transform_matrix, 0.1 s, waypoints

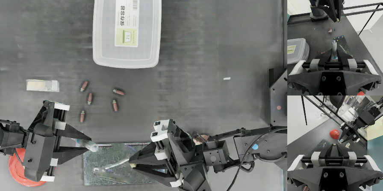R -111 -30 200, -23 87 -44, 80 43 42, 10. L -77 78 137, -17 -84 -52, -98 21 -2, 15. Camera 16 12 859, 1 -8 -100, 0 -100 8
right matrix: -0.558 0.798 -0.227 -0.111 0.258 0.426 0.867 -0.030 0.789 0.425 -0.444 0.200; gripper: 0.010
left matrix: -0.128 -0.978 -0.167 -0.077 -0.500 0.209 -0.840 0.078 0.856 -0.024 -0.516 0.137; gripper: 0.015

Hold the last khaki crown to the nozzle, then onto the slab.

right matrix: -0.785 0.579 -0.219 -0.127 0.264 0.633 0.728 -0.034 0.560 0.514 -0.650 0.208; gripper: 0.000
left matrix: -0.176 -0.977 -0.119 -0.057 -0.702 0.209 -0.681 0.107 0.691 -0.037 -0.722 0.137; gripper: 0.000
